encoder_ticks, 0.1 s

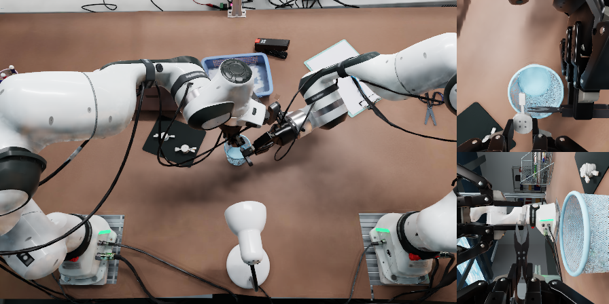R joints 4 38 32 -128 84 108 -71, 247 -15 155, -49 87 0, 0 0 -100, 17. L joints -43 15 -15 -117 4 126 -2, 295 43 167, -4 6 -100, -86 -51 1, 27. Camera -46 29 1028, 32 2 -95, -1 -100 -2
2096,2476,2410,588,3006,3278,1235,17,1554,2215,1878,720,2093,3484,2024,27

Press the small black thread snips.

2096,2476,2410,588,3006,3278,1235,16,1550,2214,1875,721,2097,3480,2016,0
